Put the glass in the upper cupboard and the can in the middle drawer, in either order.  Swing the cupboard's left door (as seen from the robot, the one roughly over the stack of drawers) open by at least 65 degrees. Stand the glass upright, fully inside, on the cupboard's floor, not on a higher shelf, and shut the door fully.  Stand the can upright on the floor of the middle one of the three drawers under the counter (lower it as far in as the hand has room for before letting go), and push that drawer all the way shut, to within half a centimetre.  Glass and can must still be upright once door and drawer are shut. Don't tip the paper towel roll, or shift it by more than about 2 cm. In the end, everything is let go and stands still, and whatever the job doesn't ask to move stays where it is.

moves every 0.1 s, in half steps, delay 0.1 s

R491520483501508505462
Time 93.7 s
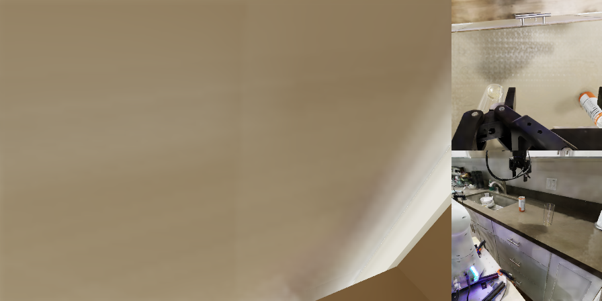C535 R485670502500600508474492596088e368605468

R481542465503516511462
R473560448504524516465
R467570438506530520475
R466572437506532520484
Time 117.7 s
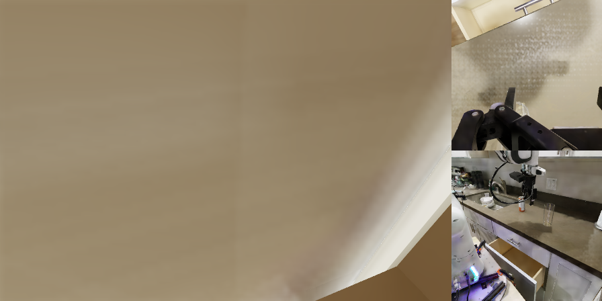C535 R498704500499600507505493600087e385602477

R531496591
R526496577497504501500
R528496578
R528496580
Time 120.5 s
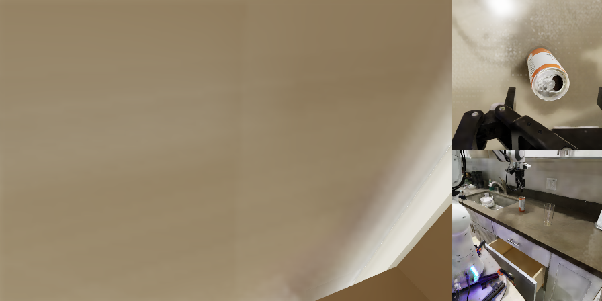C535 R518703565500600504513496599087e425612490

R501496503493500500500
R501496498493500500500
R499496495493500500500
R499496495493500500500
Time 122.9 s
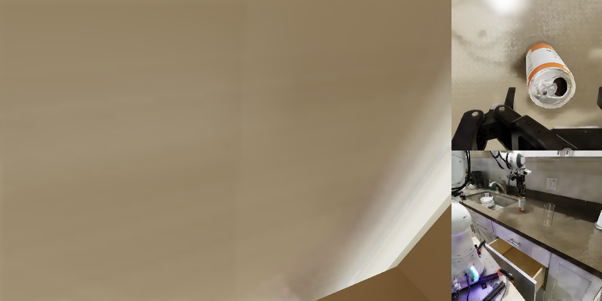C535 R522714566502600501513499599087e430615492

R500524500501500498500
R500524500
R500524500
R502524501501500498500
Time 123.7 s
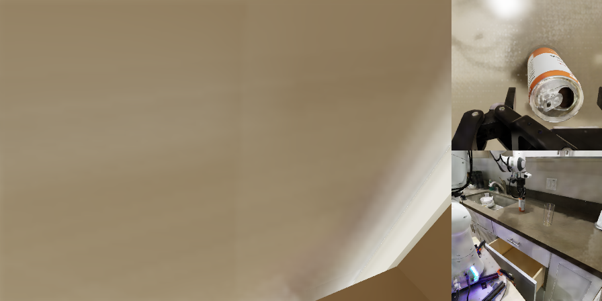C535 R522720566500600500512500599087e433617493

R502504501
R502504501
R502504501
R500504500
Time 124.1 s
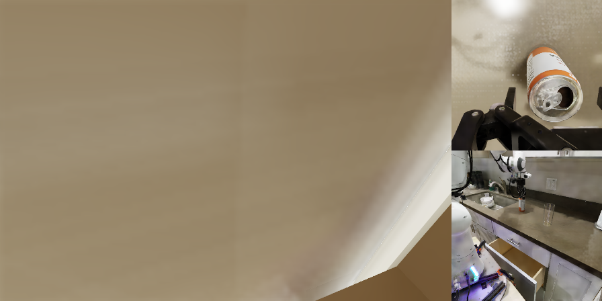C535 R522720566501600500512500599087e433617493

R497504498
R497500498
R498498496
R498494496
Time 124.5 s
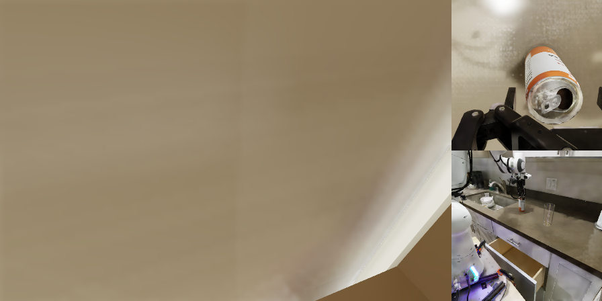C535 R522721566502600501512499599087e433617493

R498494496
R498494496
R497496498
hold
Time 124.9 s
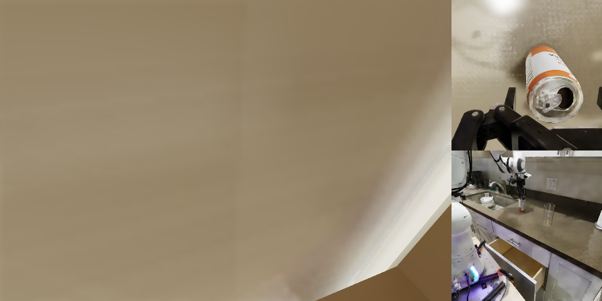C535 R522721566502600501512499599087e432617493

hold
hold
hold
hold
R502500501502500501460
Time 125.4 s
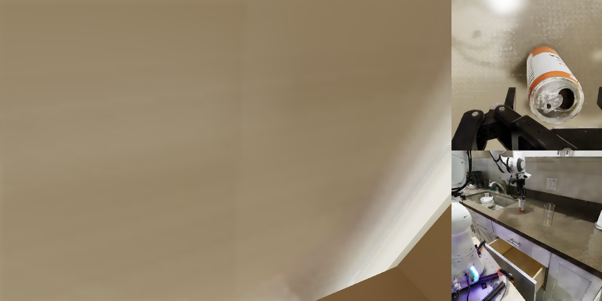C535 R522720566502600501512499599087e432617493

R502500501502500501460
R502500501502500501460
R502500501502500501460
R501500503502500501460
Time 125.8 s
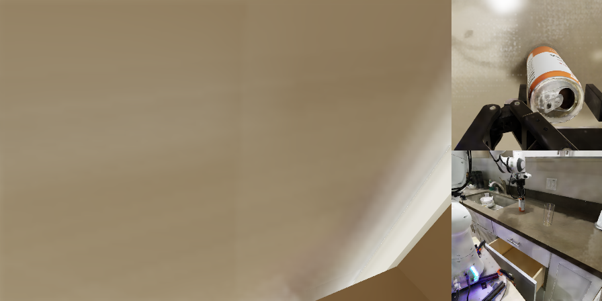C535 R522720566502600501512499599062e432617493

R501500503502500501460
R501500503502500501460
R501500503502500501460
hold
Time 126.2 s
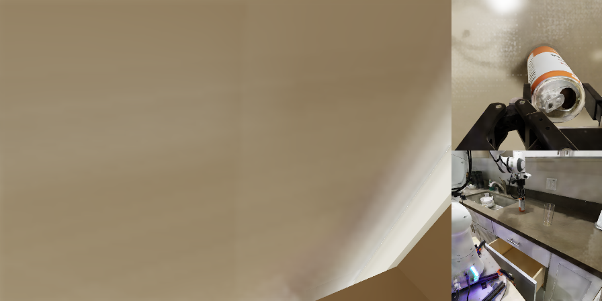C535 R522720566502600501512499599058e432617493

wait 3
R499474502501500498490
R498446499503500495490
R491420488502500492490
R483400474502500492490
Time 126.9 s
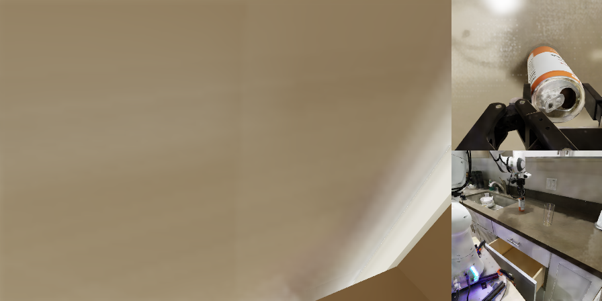C535 R522719566503600502513498599058e430616493

R468412445500500493490
R451434419
R442458406
R437476399
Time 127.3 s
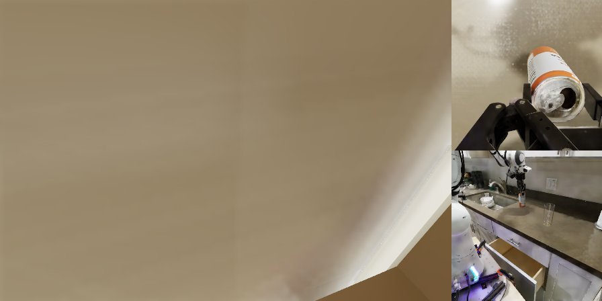C535 R520708561506600504514495599058e423611489

R437484399497498501490
R440486398
R455486424
R455486424498498496490
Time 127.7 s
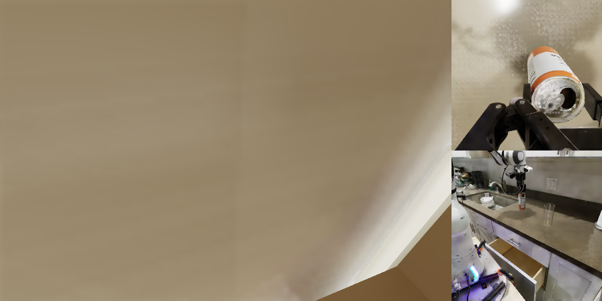C535 R513707548504600503515497599058e412606485

R453484423
R449486415498498499490
R460484431
R459484428
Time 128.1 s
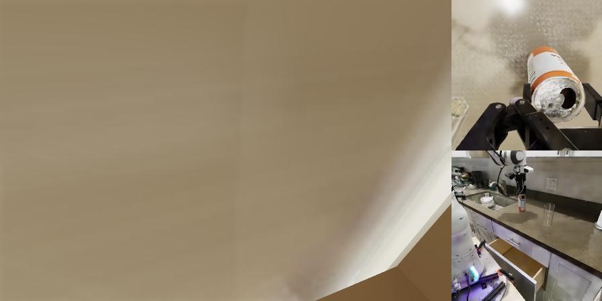C535 R507707537503600502515498599058e404604482

R457484425
R453484415499500497490
R462484432
R461482430
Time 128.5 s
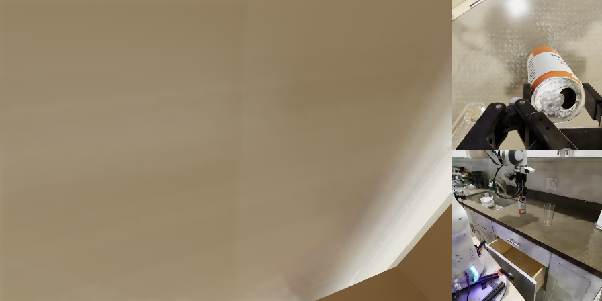C535 R501707526502600502516498599058e395603480

R456482426
R452484417
R460484434
R460484431499498497490
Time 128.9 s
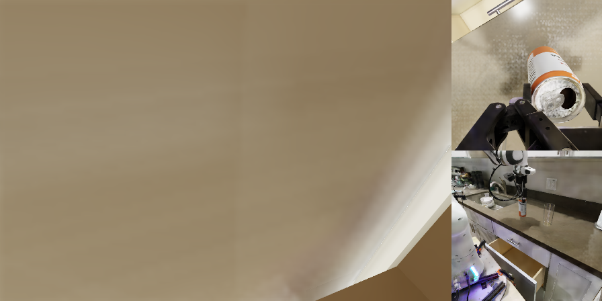C535 R496706516502600502516498599058e387602478

R456484429
R452484417498498499490
R459484433
R455482431
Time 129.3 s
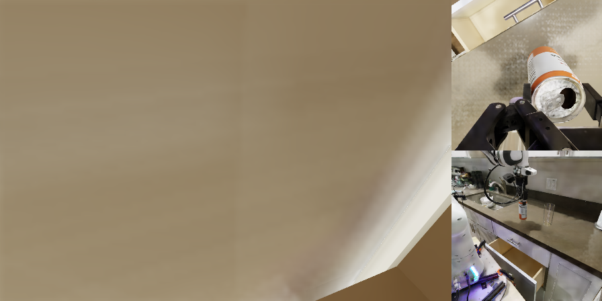C535 R491706506502600502517498599058e379603476

R453480427497498501490
R448480417
R457482432
R457482427
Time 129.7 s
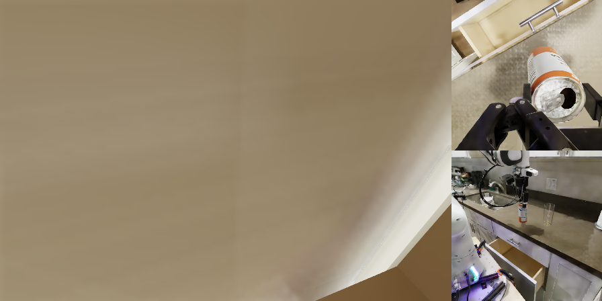C535 R486706496502600503518497598058e371604474

R454482421496498500490
R450482409
R459482424493498500490
R458482423493498500490
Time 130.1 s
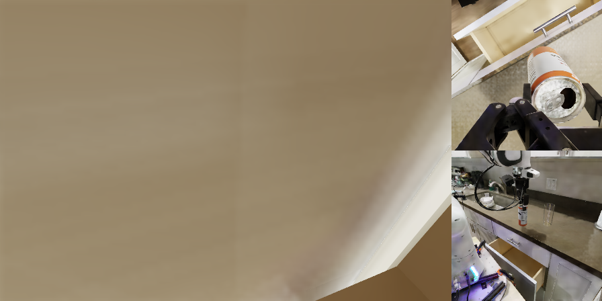C535 R480706486501600504518496598058e364606473

R455482419493496500490
R451482407493496500490
R461482422493498500490
R459496424493498500490
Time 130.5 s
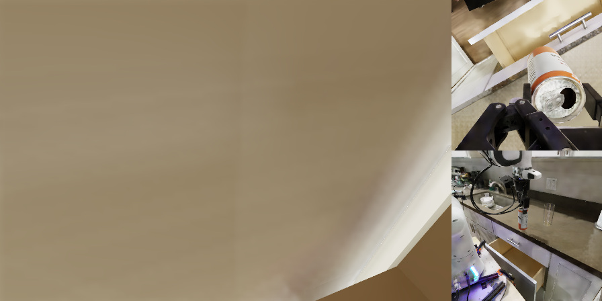C535 R475706476500600504519496598058e358609473

R458510423493498500490
R455520416493498500490
R465542430493498500490
R479560450492498498490
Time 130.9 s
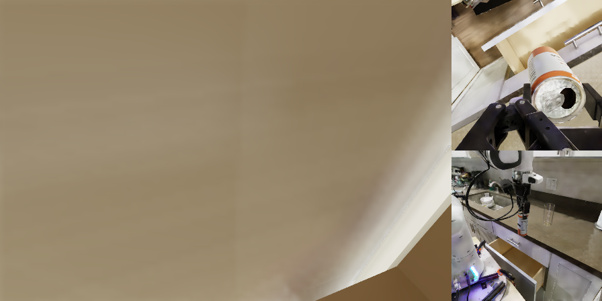C535 R469709467499600504520497598058e354610473

R491576469493498496490
R497558477492498498490
R502562480492498498490
R509566482492498498490
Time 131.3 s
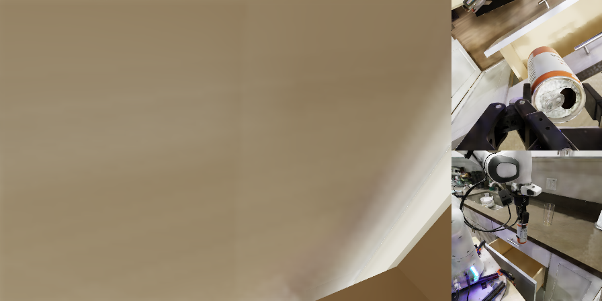C535 R466720464500600503520497598058e355610474

R512578484492498498490
R509562485493498500490
R511566486493498500490
R513570487493500500490
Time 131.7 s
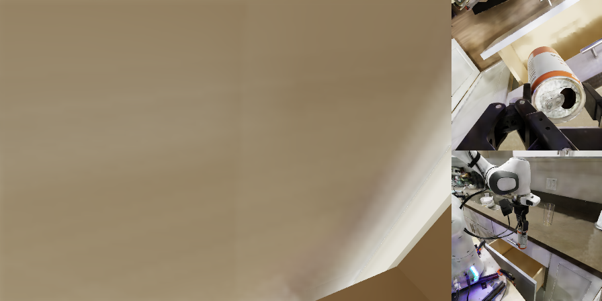C535 R466731464501600503521497598058e362607473

R513582489493500500490
R511564490495500501490
R511568493
R515566495
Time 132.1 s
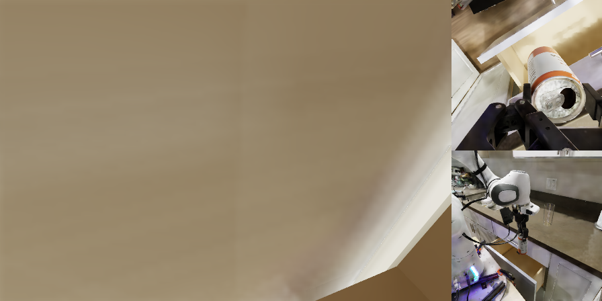C535 R466742464501600502521498598058e373604473

R516566496
R514562499
R513548501
R515540502
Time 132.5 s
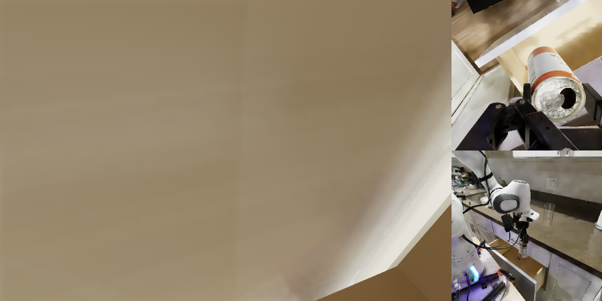C535 R466752463501600501521498598058e386602472

R516532505
R517526506
R517520506
R519518507498500499490
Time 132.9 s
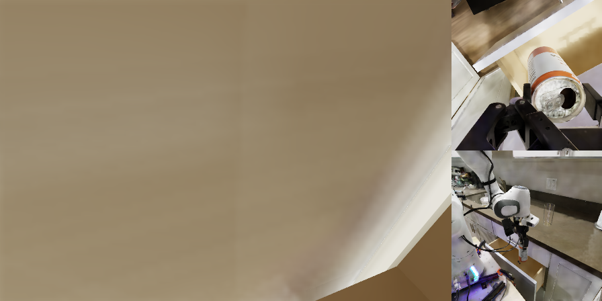C535 R466757463501600501521499598058e394602471

R519516507
R521516508
R521514508
R521510508
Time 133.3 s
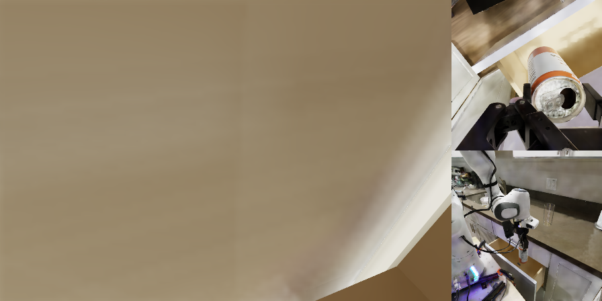C535 R466760463501600500522499598058e399603471

R519504507
R518500509
R518498509
R518496509
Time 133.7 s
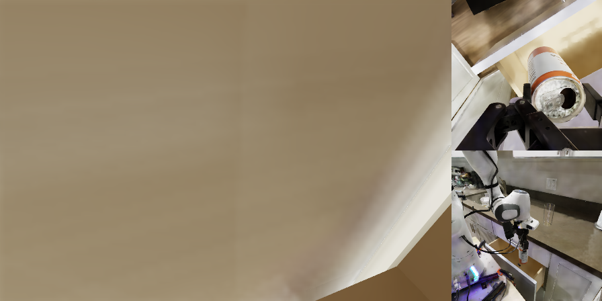C535 R466761463500600500522500598058e401603471

R518496509
R516496508
R511498505
R503500502
